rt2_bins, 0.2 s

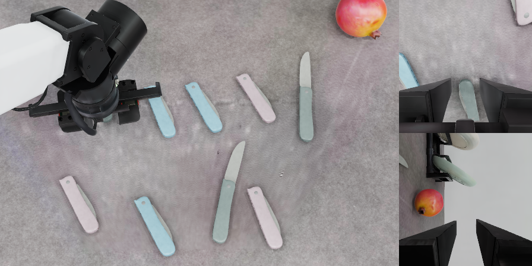R 344 -319 139, 94 33 -1, 1 0 100, 24. L 335 106 29, 13 3 -99, -18 98 0, 35. Camera 2 -15 723, 41 -2 -91, -1 -100 2

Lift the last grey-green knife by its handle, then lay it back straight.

0 128 128 128 128 128 128 183 127 128 128 128 128 128 158
